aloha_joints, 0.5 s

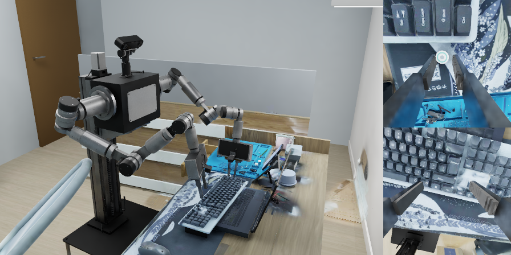R joints 156 -103 -90 -64 -4 118 -6, 598 -171 103, 20 6 -98, 27 -96 -1, 67. L joints -141 -95 140 -66 -44 93 38, 595 119 28, 1 -24 -97, -100 -3 0, 22. Torso joints 525. Base. Camera 1157 -1224 809, -47 81 -34, 86 50 0
[-2.463, -1.655, 2.447, -1.148, -0.771, 1.617, 0.662, 0.24, 2.731, -1.805, -1.578, -1.112, -0.074, 2.067, -0.111, 0.72, 0.525, 0.000, 0.000, 0.000]

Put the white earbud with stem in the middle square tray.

[-2.486, -1.633, 2.432, -1.193, -0.794, 1.664, 0.649, 0.18, 2.731, -1.805, -1.578, -1.112, -0.074, 2.067, -0.111, 0.73, 0.525, 0.000, 0.000, 0.000]
